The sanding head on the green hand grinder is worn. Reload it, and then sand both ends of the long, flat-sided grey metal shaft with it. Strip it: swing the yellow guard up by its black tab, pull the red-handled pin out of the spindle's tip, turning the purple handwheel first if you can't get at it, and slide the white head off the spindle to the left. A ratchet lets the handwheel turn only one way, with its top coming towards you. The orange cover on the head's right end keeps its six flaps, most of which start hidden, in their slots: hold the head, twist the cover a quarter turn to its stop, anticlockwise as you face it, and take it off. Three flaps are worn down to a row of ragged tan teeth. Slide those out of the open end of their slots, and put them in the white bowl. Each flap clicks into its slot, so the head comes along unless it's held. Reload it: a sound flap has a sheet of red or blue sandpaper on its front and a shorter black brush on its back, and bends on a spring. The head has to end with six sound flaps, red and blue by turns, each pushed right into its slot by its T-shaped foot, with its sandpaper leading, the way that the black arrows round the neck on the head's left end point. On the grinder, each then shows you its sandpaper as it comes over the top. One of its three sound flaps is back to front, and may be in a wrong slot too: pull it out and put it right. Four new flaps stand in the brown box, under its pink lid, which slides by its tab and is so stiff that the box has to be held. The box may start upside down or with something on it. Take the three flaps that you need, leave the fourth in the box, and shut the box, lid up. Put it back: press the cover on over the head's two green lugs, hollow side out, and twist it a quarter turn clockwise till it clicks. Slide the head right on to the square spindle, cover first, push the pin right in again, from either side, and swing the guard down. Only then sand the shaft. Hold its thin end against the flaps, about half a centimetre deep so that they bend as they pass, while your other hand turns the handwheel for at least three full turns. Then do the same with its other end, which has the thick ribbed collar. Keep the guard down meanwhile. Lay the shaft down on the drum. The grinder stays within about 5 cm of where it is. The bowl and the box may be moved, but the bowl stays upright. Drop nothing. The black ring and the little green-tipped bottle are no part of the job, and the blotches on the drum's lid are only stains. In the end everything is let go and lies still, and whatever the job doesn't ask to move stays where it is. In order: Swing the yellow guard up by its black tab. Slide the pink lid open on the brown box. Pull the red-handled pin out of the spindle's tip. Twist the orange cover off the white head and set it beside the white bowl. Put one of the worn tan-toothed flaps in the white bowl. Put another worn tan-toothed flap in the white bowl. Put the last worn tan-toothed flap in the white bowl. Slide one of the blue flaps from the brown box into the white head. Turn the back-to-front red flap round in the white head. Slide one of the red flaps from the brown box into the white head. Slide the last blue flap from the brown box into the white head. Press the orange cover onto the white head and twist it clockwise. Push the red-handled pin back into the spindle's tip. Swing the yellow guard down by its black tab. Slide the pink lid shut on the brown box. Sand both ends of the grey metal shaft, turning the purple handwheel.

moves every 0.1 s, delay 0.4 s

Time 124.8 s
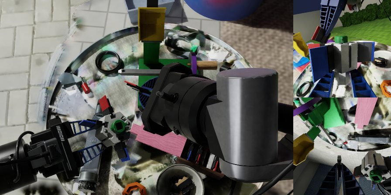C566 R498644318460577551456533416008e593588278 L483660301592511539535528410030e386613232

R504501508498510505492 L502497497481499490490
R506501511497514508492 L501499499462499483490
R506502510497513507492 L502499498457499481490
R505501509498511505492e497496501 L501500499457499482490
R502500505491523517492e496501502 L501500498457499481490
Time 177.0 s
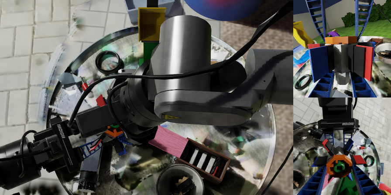C566 R484657305460591510463475589055e575585284 L480671307591509541537526411030e390622235

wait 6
R498500500500500501517
R498500500500500501517
R499499500500500500514
L498502501
L498501501
L498501501
L498502501
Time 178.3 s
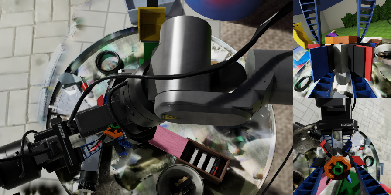C566 R483657305459591510464474589070e575585284 L480671306591509540537526411030e390622235

L498502501
L498502501
L498502501
L498502501
R503495499 L498502501
R505490498
R505489500
R507490500501501501500
R510490499500502501500
R508492500
R509495499500502500500
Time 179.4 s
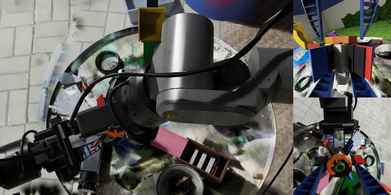C566 R485655304460591509463475590071e575584283 L480671307591508540537526411030e390622235

R513497497500504500500
R511498498500503501500
R510501499500503501500
R512504499499505501500
R510504499499503500500
